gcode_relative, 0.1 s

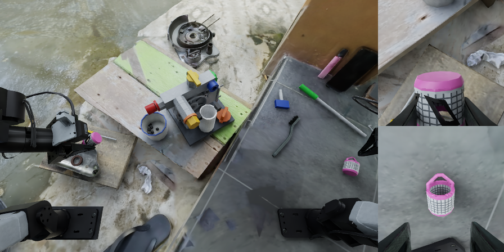R 163 -500 223, -17 11 -98, -52 -85 0, 53. L 211 284 210, 23 -56 -80, -95 -32 -5, 36. Camera 54 0 692, 39 0 -92, 0 -100 0

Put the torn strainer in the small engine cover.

T1 G91 G1 X0.0 Y0.0 Z0.0 A0.0 B0.0 C0.0 S53.6
T2 G91 G1 X6.4 Y18.0 Z-4.2 A7.5 B1.3 C-4.2 S0.0
